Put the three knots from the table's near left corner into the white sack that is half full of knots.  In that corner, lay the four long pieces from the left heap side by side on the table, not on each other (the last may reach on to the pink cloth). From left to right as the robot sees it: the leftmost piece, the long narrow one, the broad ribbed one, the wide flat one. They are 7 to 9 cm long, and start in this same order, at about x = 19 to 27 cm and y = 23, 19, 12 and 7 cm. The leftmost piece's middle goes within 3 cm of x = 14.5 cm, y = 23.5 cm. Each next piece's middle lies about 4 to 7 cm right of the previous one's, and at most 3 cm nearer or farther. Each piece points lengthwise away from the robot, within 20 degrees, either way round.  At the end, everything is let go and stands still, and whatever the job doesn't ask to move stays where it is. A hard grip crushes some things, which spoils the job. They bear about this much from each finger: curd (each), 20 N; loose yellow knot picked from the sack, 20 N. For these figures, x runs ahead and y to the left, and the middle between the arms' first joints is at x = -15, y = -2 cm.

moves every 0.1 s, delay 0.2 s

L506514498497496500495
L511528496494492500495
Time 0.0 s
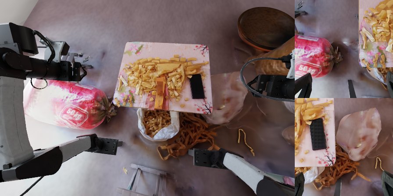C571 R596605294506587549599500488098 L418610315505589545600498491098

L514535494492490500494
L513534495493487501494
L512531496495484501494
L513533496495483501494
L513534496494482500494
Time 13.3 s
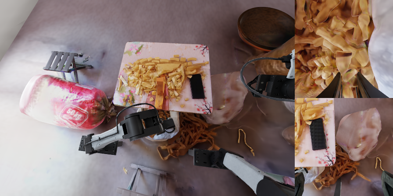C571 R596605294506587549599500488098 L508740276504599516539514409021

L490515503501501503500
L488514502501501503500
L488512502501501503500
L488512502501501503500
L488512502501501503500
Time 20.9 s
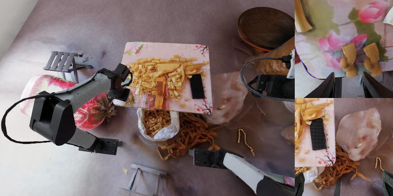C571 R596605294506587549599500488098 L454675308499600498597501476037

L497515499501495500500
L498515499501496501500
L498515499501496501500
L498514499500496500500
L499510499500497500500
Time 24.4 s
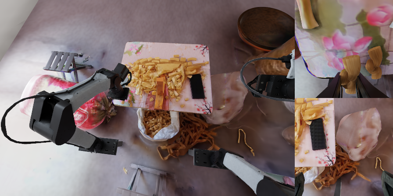C571 R596605294506587549599500488098 L453675308499600497599501483021

L502494503
L502494503
L502495503
L501496502
hold
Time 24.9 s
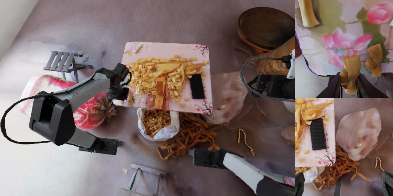C571 R596605294506587549599500488098 L453674308499600497599501483021

hold
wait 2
L505500486501506501500
L511500472502512502500
L513501463502515502500
L512503458502517503500
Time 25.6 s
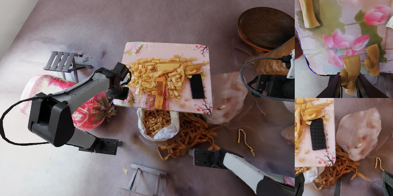C571 R596605294506587549599500488098 L455672306500600499598500479021

L509505460502517504500
L508506461502517505500
L509507461503517504500
L509507461503516504500
L508508462504515504500
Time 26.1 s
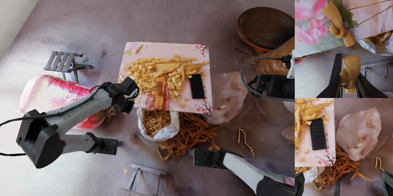C571 R596605294506587549599500488098 L461671290499600502591502458021

L511513465504515504500
L513518466504515504500
L513521470504514504500
L515528476505514503500
L517535483506514503500
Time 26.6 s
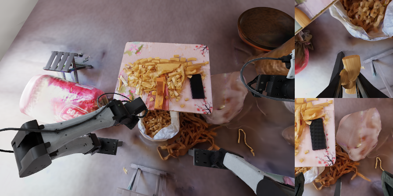C571 R596605294506587549599500488098 L469673272498600506576506435021

L517539487506514503500
L518543493506514502500
L519544499506515500500
L519545503506516500500
L519546505507518500500
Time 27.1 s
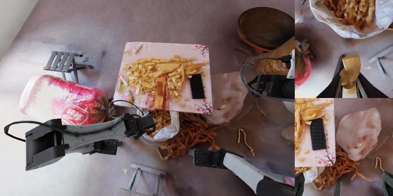C571 R596605294506587549599500488098 L476685265497599510562510422021

L520547506507520499500
L520546507507521498500
L519546508506517499500
L519546508505512499500
L520547508504509499500
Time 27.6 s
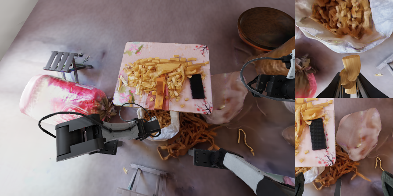C571 R596605294506587549599500488098 L483702266499599514546513412021

L518533508504507498500
L519532510504505497500
L518535512504504497500
L516544514503503499500
L509537511503503500500
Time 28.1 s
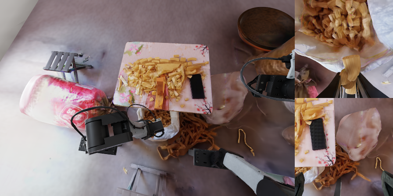C571 R596605294506587549599500488098 L489715268501599515541514410021

L508535515503503500500
L508537518503502500500
L508542520503502500500
L502537516502502501500
L499531512502502501500
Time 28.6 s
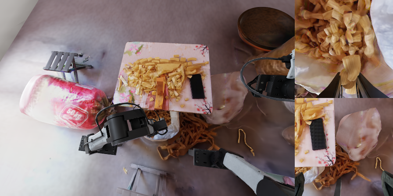C571 R596605294506587549599500488098 L495729273502599516540514410021

L499526511502503501500
L499526510502502501500
L496524508501502502500
L493522506501502503500
L492520505501502503500
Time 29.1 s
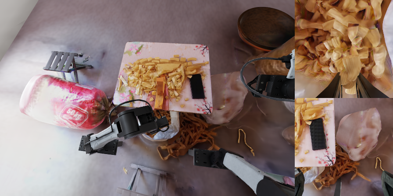C571 R596605294506587549599500488098 L498737277504599517540514410021

L491519504501502503500
L490519504501502503500
L490519504501502503500
L490518503501502503500
L490516502501502503500
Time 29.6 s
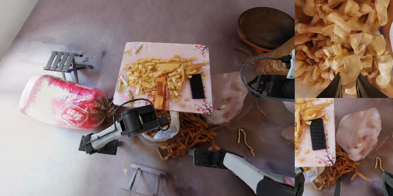C571 R596605294506587549599500488098 L499741279504599517540514409021

L489513501501502503500
L488512501501501503500
L487512500501501503500
L487512500501501503500
L487512500501501503500
L488510500500501503500
